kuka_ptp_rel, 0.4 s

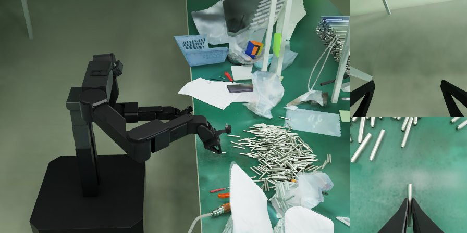R joints -90 54 93 -93 -91 -39 57, 670 -339 29, 50 -2 -86, -2 -100 1, 6. L joints 5 -9 0 85 0 0 -35, 601 283 -261, 82 11 -56, 2 -99 -16, 99. Torso joints 200. Base. Camera 430 -1785 1212, 2 82 -56, 100 -3 0

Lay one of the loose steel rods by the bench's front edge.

R: PTP_REL {A1 1.12, A2 0.29, A3 0.01, A4 -3.28, A5 -0.06, A6 -3.37, A7 -1.26}
R: GRIP(0.0)
L: GRIP(99.1)
